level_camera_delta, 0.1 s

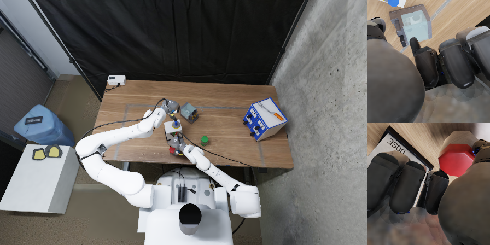R -58 1256 458, 1 100 0, 37 0 -93, 46, tips -62 -138 229, -59 -196 229, -27 -140 130, -8 -146 122, 9 -152 116. L -39 1063 618, 0 100 -1, 11 1 99, 42, tips -63 146 219, -63 199 219, -28 152 127, -8 157 118, 9 162 111. Camera 1314, 1 88 47, 100 -1 0

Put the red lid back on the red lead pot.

R499498500500500501454t500500500 L500500500500500500502t500500500
